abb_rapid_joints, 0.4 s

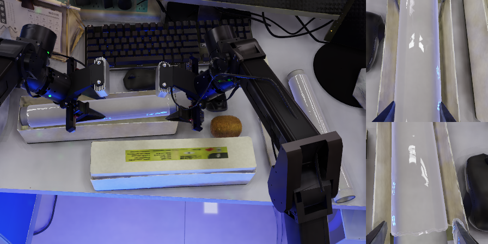R joints 14 139 126 -61 -37 -71, 491 -76 72, 5 63 -77, 100 -3 5, 62. L joints -13 135 117 -54 41 68, 484 81 76, 4 -69 -72, -100 -6 0, 41. Camera 9 -11 848, 49 -10 -87, -5 -100 8
T_ROB_R: MoveAbsJ [14.4,138.6,125.8,-61.2,-36.7,-71.2], vmax, fine, tool0;
T_ROB_R: g_MoveTo 61.6;
T_ROB_L: MoveAbsJ [-12.6,135.2,117.4,-54.3,40.9,67.9], vmax, fine, tool0;
T_ROB_L: g_MoveTo 40.8;

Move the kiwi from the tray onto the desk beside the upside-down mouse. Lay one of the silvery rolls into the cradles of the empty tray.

T_ROB_R: MoveAbsJ [14.2,139.2,125.6,-62.0,-35.3,-71.2], vmax, fine, tool0;
T_ROB_R: g_MoveTo 61.0;
T_ROB_L: MoveAbsJ [-12.6,135.5,115.9,-52.8,39.2,67.9], vmax, fine, tool0;
T_ROB_L: g_MoveTo 52.3;
